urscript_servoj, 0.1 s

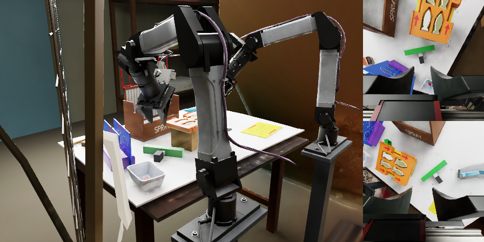R joints 17 94 76 -37 -20 -2, 362 -140 156, 43 48 -76, 49 -83 -25, 60. L joints -8 99 84 -58 33 59, 348 193 142, 15 -57 -81, -95 -30 4, 47. Camera -345 777 427, 68 -67 -31, -71 -71 -1
servoj([0.2959, 1.6320, 1.3266, -0.6411, -0.3428, -0.0338]) # right
rq_move(80) # right
servoj([-0.1407, 1.7356, 1.4590, -1.0190, 0.5727, 1.0269]) # left
rq_move(117) # left

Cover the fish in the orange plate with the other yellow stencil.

servoj([0.1407, 1.5935, 1.1541, -0.5849, -0.1338, 0.1835]) # right
rq_move(61) # right
servoj([-0.1852, 1.8037, 1.4921, -1.0306, 0.6970, 1.2273]) # left
rq_move(119) # left
